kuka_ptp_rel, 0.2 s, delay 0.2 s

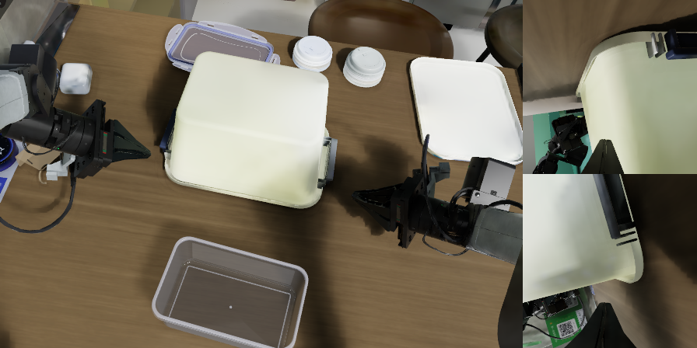R joints -11 121 66 -3 -65 44, 446 -158 67, 39 85 -35, -28 -26 -93, 0. L joints 13 121 87 -47 54 -91, 440 195 94, 27 -76 -58, 96 24 14, 0. Camera 2 -3 719, 57 1 -82, 14 -99 8

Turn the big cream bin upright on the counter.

R: PTP_REL {A1 0.63, A2 4.17, A3 4.28, A4 9.41, A5 -1.11, A6 5.89}
L: PTP_REL {A1 -0.06, A2 2.98, A3 1.59, A4 12.97, A5 3.12, A6 1.60}
